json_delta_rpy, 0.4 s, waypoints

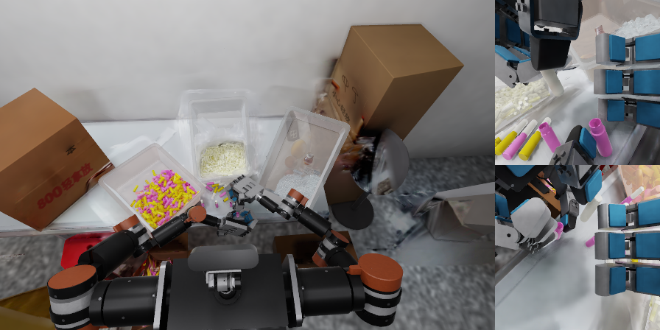R 466 -8 105, -25 21 -94, -96 -20 21, 3, tips -99 -73 130, -85 -89 119, -55 -96 105, -29 -110 99. L 446 -37 35, 97 -20 -16, -19 -98 6, 10, tips -101 72 131, -87 97 123, -56 102 111, -30 114 101. Camera -103 -37 1370, 53 -4 -84, -5 -100 1

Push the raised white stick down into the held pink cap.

{"right": {"position": {"x": -0.4, "y": 0.9, "z": -14.3}, "rotation": {"roll": 0.0, "pitch": 0.1, "yaw": 0.0}, "grip": 0.01, "thumb": {"thumb_x": -0.1, "thumb_y": 0.2, "thumb_z": 0.1}, "index": {"index_x": 0.1, "index_y": 0.2, "index_z": -0.2}, "middle": {"middle_x": -0.1, "middle_y": -0.2, "middle_z": 0.3}, "ring": {"ring_x": 0.2, "ring_y": 0.4, "ring_z": -0.6}}, "left": {"position": {"x": 0.2, "y": 0.0, "z": 0.3}, "rotation": {"roll": 0.0, "pitch": -0.1, "yaw": -0.1}, "grip": 0.06, "thumb": {"thumb_x": 0.2, "thumb_y": 0.3, "thumb_z": -0.2}, "index": {"index_x": 0.2, "index_y": -0.3, "index_z": -0.2}}}
